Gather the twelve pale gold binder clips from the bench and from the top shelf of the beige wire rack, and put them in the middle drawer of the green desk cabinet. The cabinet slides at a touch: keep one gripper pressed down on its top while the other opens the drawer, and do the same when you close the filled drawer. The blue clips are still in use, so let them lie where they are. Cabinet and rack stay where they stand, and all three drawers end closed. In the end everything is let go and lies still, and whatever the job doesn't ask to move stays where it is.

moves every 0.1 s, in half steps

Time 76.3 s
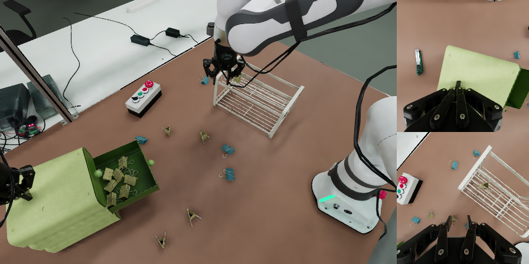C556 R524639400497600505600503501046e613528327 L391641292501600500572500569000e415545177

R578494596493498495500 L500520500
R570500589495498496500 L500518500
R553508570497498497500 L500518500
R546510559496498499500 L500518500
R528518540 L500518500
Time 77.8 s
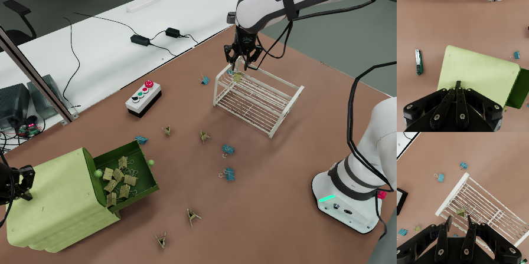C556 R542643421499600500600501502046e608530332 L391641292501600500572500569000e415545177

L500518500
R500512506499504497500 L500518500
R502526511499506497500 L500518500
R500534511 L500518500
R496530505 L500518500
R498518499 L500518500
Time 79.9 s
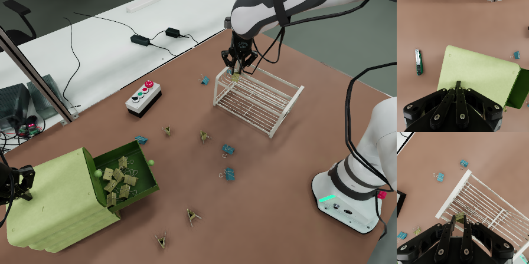C556 R538646419499600500600501498026e605531332 L391641292501600500572500569000e415545177

R438464418500514500490 L500516500
R422480399501516498490 L500516500
R419484400501516498490 L500518500
R421486401501518498490 L500518500
R419486400501520498490 L500518500
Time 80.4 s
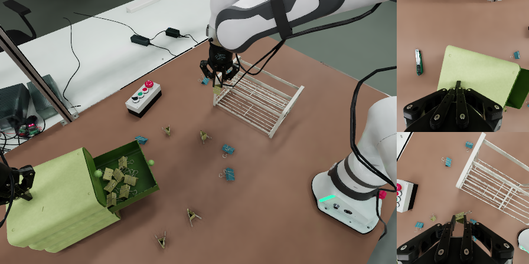C556 R517641394499600500598501483026e606529327 L391641292501600500572500569000e415545177

R419490400501522498490 L500518500
R417490402501524498490 L500518500
R417492402501524498490 L500518500
R415492401500524500490 L500518500
R415492401500524500490 L500518500
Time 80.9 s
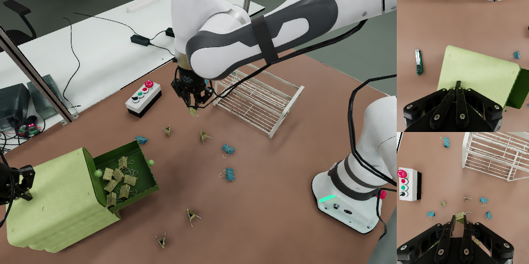C556 R494639367499600500593501462026e599531322 L391641292501600500572500569000e415545177

R416492403501524498490 L500518500
R414490403501524498490 L500518500
R413490400501522498490 L500518500
R416492403500522500490 L500518500
R414492403500522500490 L500518500
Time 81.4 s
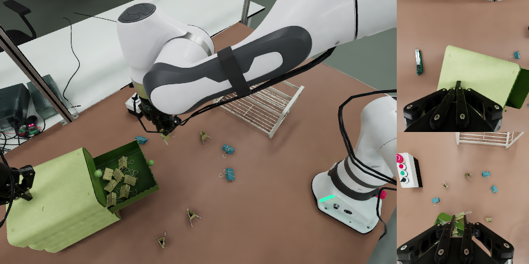C556 R472638340499600500583501444026e585536316 L391641292501600500572500569000e415545177

R414502403501522498490 L500518500
R414510403501520498490 L500518500
R416534408501518498490 L500520500
R423550414500518500490 L500520500
R445568442501514498490 L500520500
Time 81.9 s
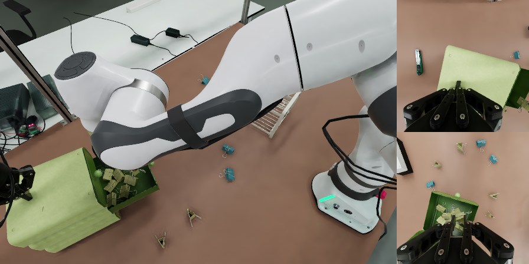C556 R451647315500600500572500431026e569548309 L391641292501600500572500569000e415545177

R461572462500510500490 L500518500
R481560487500506500490 L500518500
R489544494 L500518500
R499528497 L500518500
R498522499 L500518500
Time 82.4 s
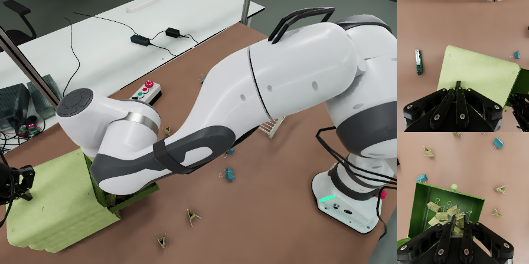C556 R448661312501600500570500428026e562555307 L391641292501600500572500569000e415545177

R499516502 L500518500
R499510502 L500516500
L500516500
L500516500
L500518500
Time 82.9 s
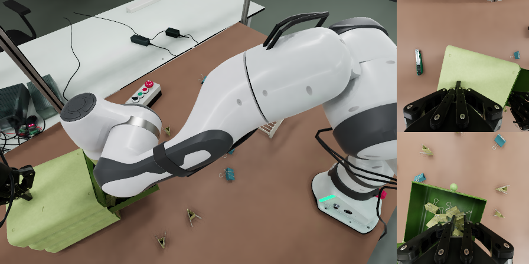C556 R448664312501600500570500428026e561556307 L391641292501600500572500569000e415545177

L500518500
L500518500
L500518500
L500518500
L500518500
L500518500
R500498500500500500514 L500518500
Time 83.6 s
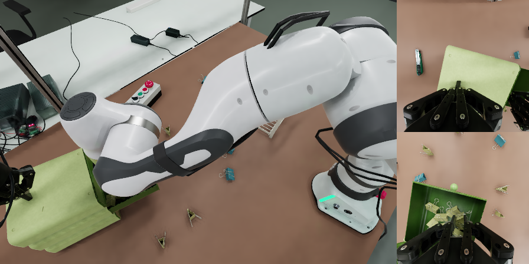C556 R448663312500600500570500428026e561556307 L391641292501600500572500569000e415545177

R500498500500500500511 L500518500
R500496500500500500511 L500518500
R500494500500500500505 L500518500
R505470504 L500518500
R509450510 L500520500
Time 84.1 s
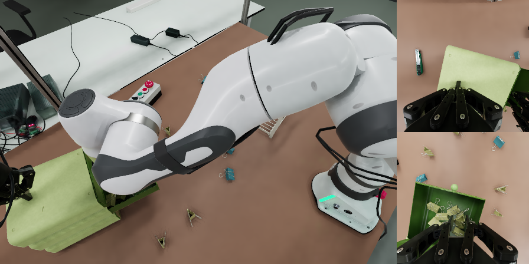C556 R448659312500600500570500428037e563554308 L391641292501600500572500569000e415545177

R542446543500502500511 L500520500
R571462573500504500510 L500520500
R592492597500504500508 L500518500
R593508596 L500518500
R593524596501504503500 L500518500
